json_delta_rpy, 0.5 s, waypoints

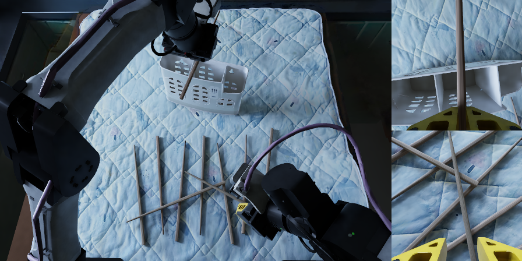R 141 -94 75, 36 46 -81, 80 -59 2, 24. L 423 5 202, 34 -23 -91, -35 -93 10, 5. Camera -1 0 698, 44 2 -90, 1 -100 -2

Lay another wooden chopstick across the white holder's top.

{"right": {"position": {"x": 8.8, "y": 11.6, "z": 3.0}, "rotation": {"roll": 3.6, "pitch": -3.2, "yaw": -0.7}, "grip": 0.24}, "left": {"position": {"x": 25.3, "y": 13.4, "z": -9.7}, "rotation": {"roll": 1.7, "pitch": 0.7, "yaw": 4.1}, "grip": 0.00}}
